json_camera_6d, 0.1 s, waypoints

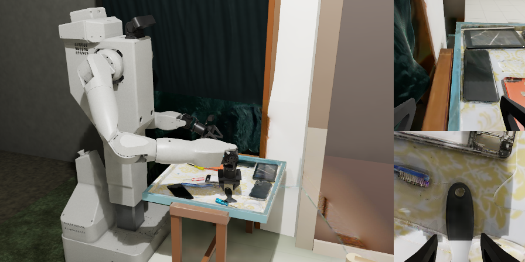R 144 260 1749, 0 77 63, 100 -1 0, 45. L 122 42 2121, 87 46 -16, -32 31 -89, 89. Camera 877, 0 -94 -34
{"right": {"position": [0.144, 0.260, 1.749], "rotation": [-0.007, -0.633, 0.774, 1.000, -0.007, 0.003], "gripper": 0.045}, "left": {"position": [0.122, 0.042, 2.121], "rotation": [0.363, -0.831, -0.422, -0.324, 0.312, -0.893], "gripper": 0.089}}

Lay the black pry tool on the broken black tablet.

{"right": {"position": [0.144, 0.278, 1.757], "rotation": [-0.003, -0.635, 0.772, 1.000, -0.004, 0.001], "gripper": 0.046}, "left": {"position": [0.122, 0.045, 2.120], "rotation": [0.363, -0.831, -0.422, -0.324, 0.312, -0.893], "gripper": 0.089}}
